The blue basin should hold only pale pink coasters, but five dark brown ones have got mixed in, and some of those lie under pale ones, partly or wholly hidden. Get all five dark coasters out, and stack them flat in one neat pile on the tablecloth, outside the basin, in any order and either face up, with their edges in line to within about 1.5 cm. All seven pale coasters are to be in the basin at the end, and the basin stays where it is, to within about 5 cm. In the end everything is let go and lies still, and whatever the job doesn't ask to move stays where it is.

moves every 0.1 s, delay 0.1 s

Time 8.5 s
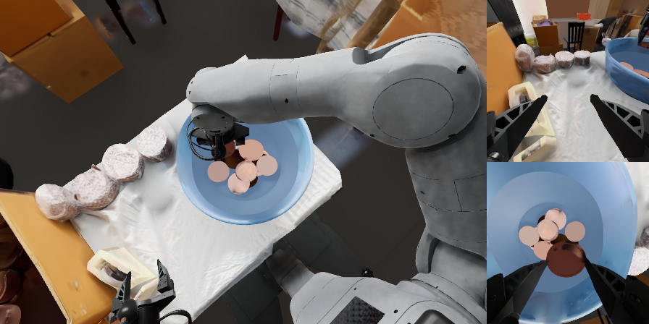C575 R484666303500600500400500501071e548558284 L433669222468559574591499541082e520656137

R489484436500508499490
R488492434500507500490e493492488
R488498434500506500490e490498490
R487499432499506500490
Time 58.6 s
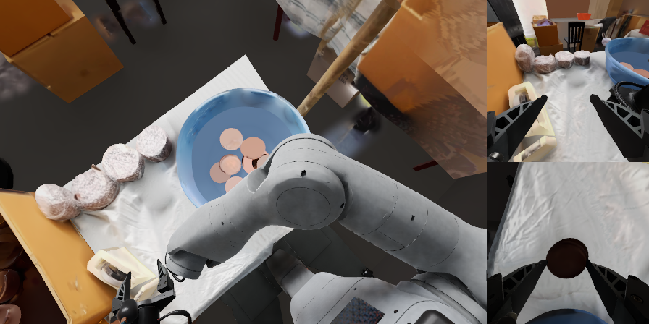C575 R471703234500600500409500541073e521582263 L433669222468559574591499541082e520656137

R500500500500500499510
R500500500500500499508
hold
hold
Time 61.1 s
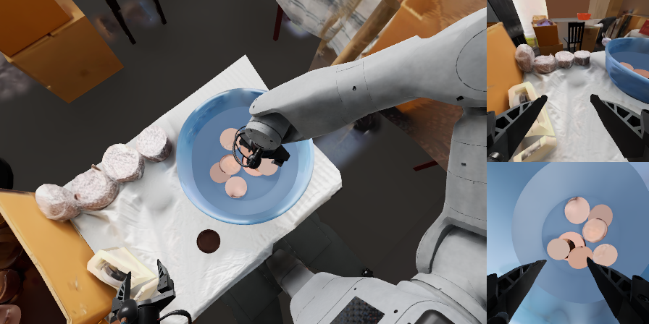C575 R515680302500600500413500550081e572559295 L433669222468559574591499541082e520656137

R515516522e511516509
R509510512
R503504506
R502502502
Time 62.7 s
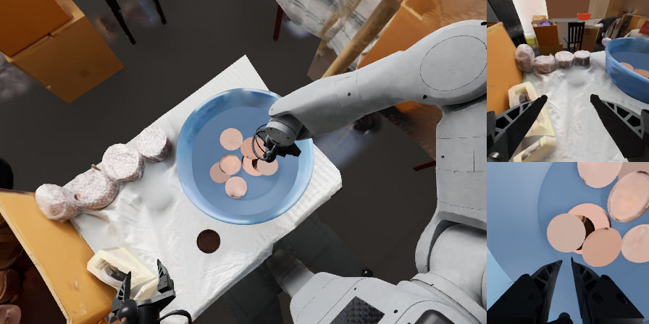C575 R527700310501600500414500552023e575571301 L433669222468559574591499541082e520656137

hold
hold
R499502501
R499503501
R500504500
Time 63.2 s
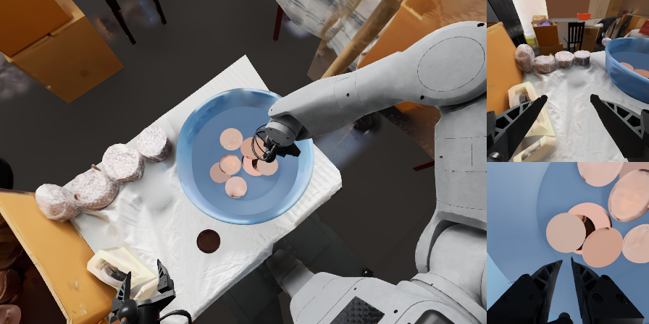C575 R526701310501600501414500552023e575572301 L433669222468559574591499541082e520656137

R500503499
R500504499
R500504500
R500504500
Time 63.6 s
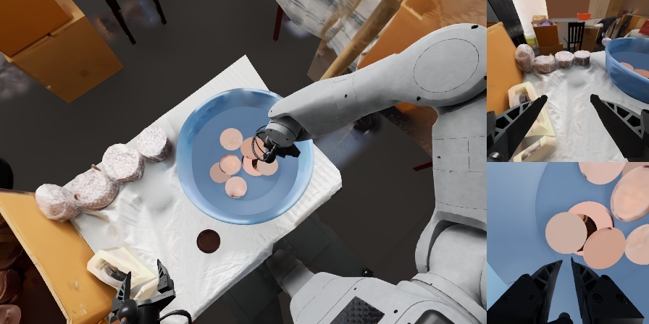C575 R527702310501600501414500552023e574573301 L433669222468559574591499541082e520656137

R499503500
R499502500
hold
hold
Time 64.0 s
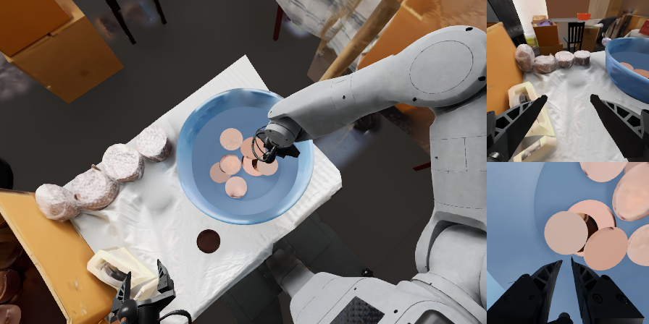C575 R527703310501600501414500552023e574574301 L433669222468559574591499541082e520656137

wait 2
R496500493
R493500487
R489501479
R487501476
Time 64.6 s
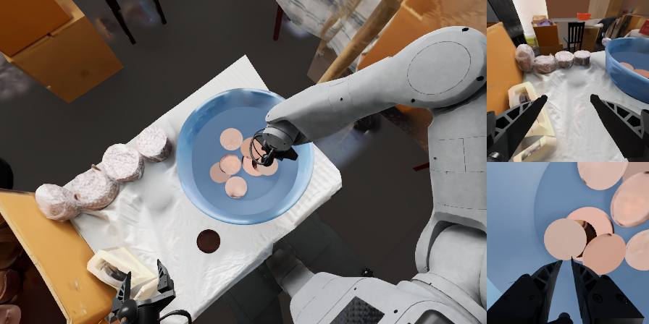C575 R524703307501600501414500552023e572574301 L433669222468559574591499541082e520656137

R486500474
R487500475
R488496477
R490493479
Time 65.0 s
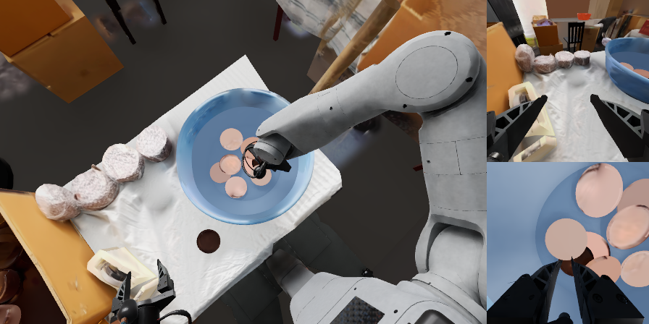C575 R519703297501600501414500552023e568574300 L433669222468559574591499541082e520656137

R493482494500495501500
R496473508500491501500
R494474526500480500500
R490480536500469500500
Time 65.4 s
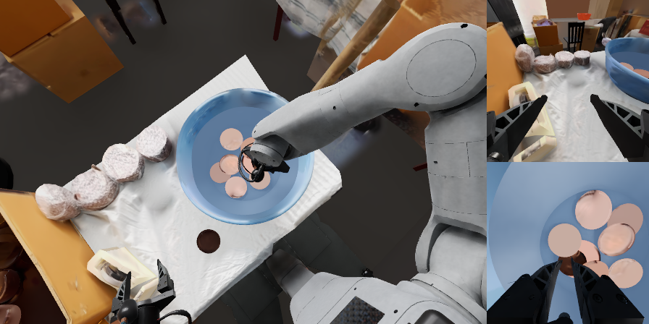C575 R516696296500600499408500540023e567570299 L433669222468559574591499541082e520656137

R489487540502472500500
R491493535502476499500
R495497523501484499500
R497500515500491500500
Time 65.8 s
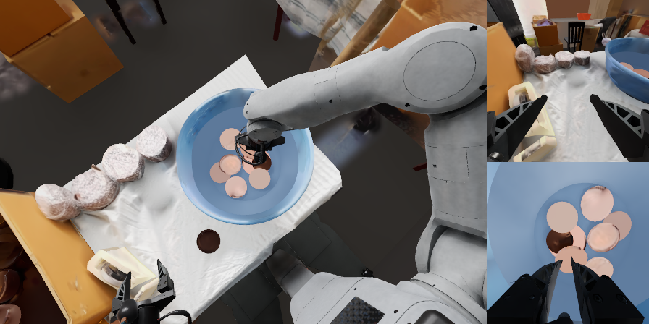C575 R511691309500600500400500501023e565567297 L433669222468559574591499541082e520656137

R500501506500496500500
R501500503
hold
hold
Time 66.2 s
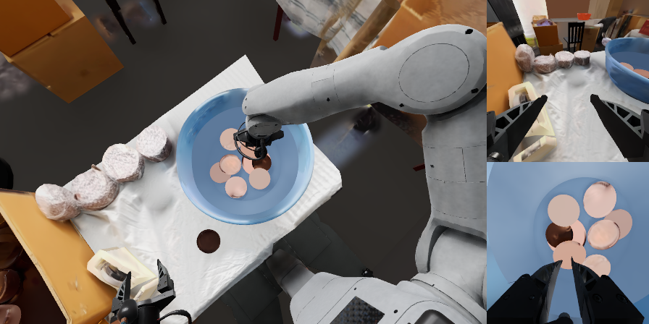C575 R511691312500600500400500495023e564567297 L433669222468559574591499541082e520656137

hold
R504504495500499499540
R506508489500498500540
R508512483500498500540
R511515481499498499526
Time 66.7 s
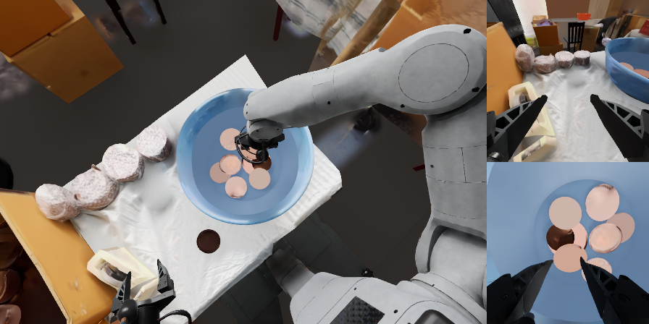C575 R512693309500600501400500493063e564568297 L433669222468559574591499541082e520656137

R510519482499498499513
R509521485500498500500
R506519490
R504515495
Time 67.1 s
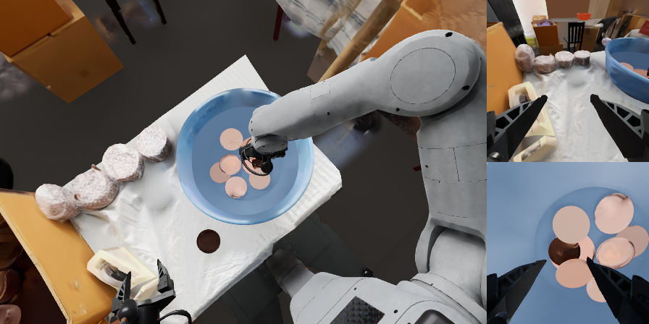C575 R515700303500600501400500491081e563570298 L433669222468559574591499541082e520656137

R501508499
R501503501
hold
hold
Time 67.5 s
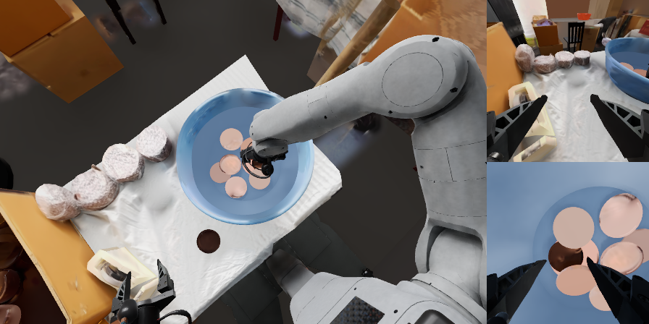C575 R515703302500600500400500490081e562572298 L433669222468559574591499541082e520656137

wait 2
R500502500
R500503500
R501504500
R501504500
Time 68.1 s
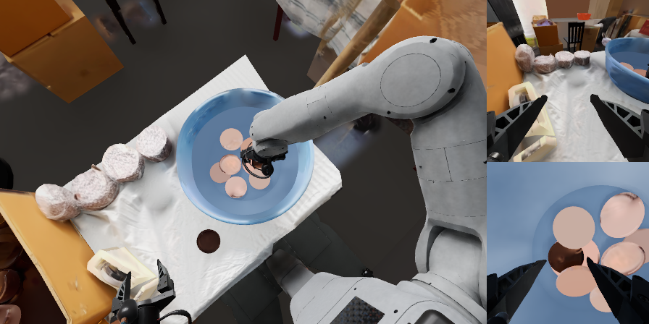C575 R516703302500600500400500490081e562573298 L433669222468559574591499541082e520656137

R501504500
R500504500
R500504500e492500497
R500504500e492499497
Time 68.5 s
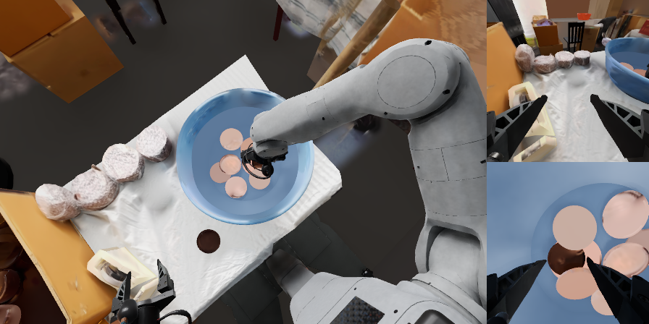C575 R516705302500600500400500491081e561574298 L433669222468559574591499541082e520656137

R501503501
R500502501
hold
hold
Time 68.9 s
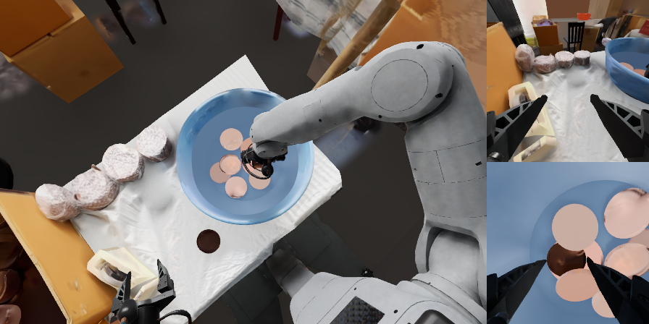C575 R516706303500600501400500490081e560574297 L433669222468559574591499541082e520656137

R500500500
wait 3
R500500500500500500477
R500500500500500500477
R501500500500500500488
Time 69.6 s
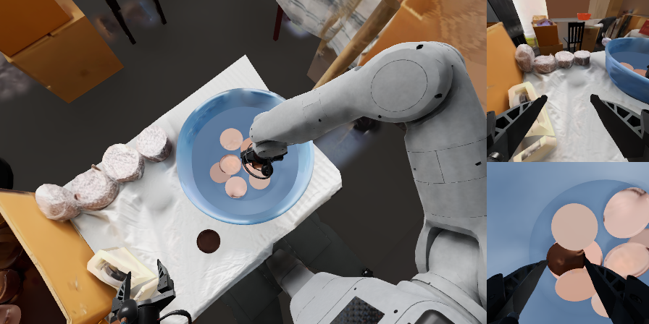C575 R516706303500600501400500490070e559574297 L433669222468559574591499541082e520656137

R501500500500500500489
R501500500500500500489
R501500500500500500489
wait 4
R500493500
R500486500
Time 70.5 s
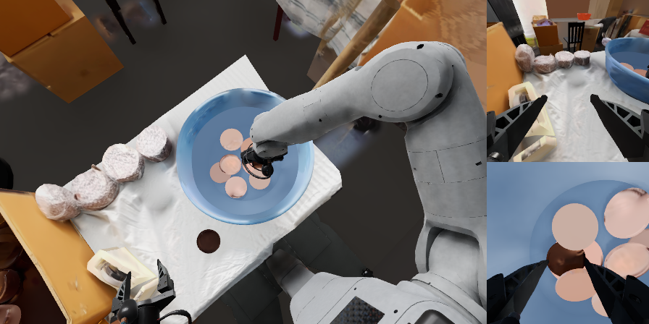C575 R516706303500600501400500490070e560573297 L433669222468559574591499541082e520656137

R497474501
R497467500
R496473501
R496483500
